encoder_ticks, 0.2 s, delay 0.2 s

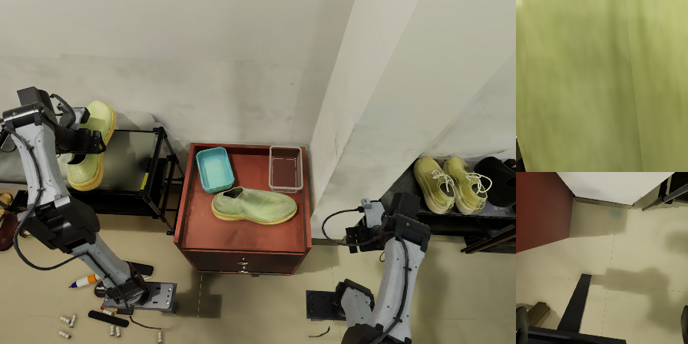R joints -22 56 54 -76 -8 -31, 166 -354 529, 25 4 -97, 17 -99 0, 97. L joints 29 107 119 -82 10 23, 369 479 624, 36 0 -93, 6 -100 2, 88. Camera -103 -37 1345, 50 0 -86, 5 -100 2
1792,2684,2667,1182,1959,1691,97,2374,3266,3398,1111,2161,2314,88

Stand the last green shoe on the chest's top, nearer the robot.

1792,2684,2667,1182,1959,1691,98,2329,3208,3344,1129,2162,2319,47
